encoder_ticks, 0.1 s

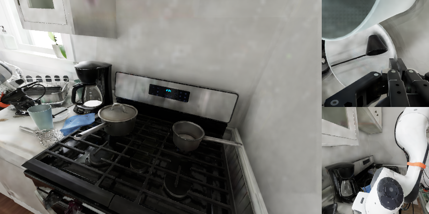R joints 24 13 12 -141 -70 147 38, 431 248 40, 44 -25 -86, -75 43 -51, 5. Camera 123 -601 480, 83 34 -44, 42 -90 11
2320,2190,2189,442,1257,3721,2483,5

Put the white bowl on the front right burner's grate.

2317,2117,2224,442,1395,3687,2359,0
